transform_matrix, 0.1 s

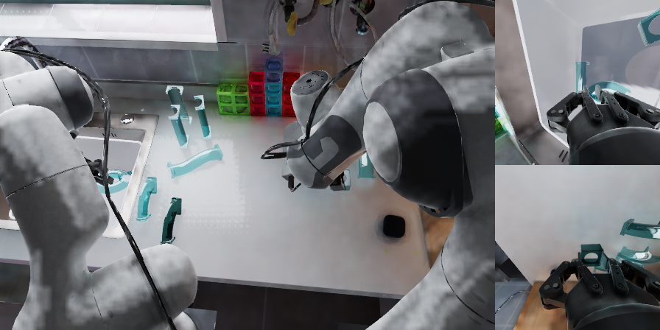R 409 -137 253, -1 -29 -96, 100 1 -1, 48. L 448 541 89, 0 -50 -87, 0 87 -50, 25. Camera -106 -12 1117, 53 11 -84, 10 -99 -6
right matrix: -0.017 1.000 -0.009 0.409 0.957 0.014 -0.289 -0.137 -0.288 -0.014 -0.957 0.253; gripper: 0.048
left matrix: -1.000 -0.005 -0.001 0.448 -0.004 0.868 -0.497 0.541 0.003 -0.497 -0.868 0.089; gripper: 0.025

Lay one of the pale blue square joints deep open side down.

right matrix: -0.017 1.000 -0.013 0.407 0.964 0.013 -0.267 -0.137 -0.267 -0.018 -0.964 0.244; gripper: 0.008
left matrix: -1.000 -0.004 0.001 0.440 -0.004 0.867 -0.499 0.528 0.001 -0.499 -0.867 0.072; gripper: 0.026
